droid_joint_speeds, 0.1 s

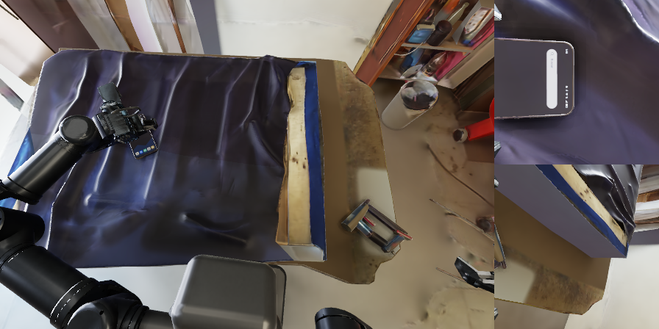R joints 34 -52 -87 -126 -16 71 97, 251 -531 181, 69 42 -59, 50 -86 -2, 107. L joints 89 110 90 -92 156 31 76, 505 408 6, 28 19 -94, 56 -83 0, 107. Camera 157 -26 766, 35 5 -93, 14 -99 0

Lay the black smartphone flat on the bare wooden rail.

[0.00, 0.00, 0.00, 0.00, 0.00, 0.00, 0.00, 0.00, 0.00, 0.00, 0.00, 0.01, 0.00, 0.01, 0.00, 0.00]
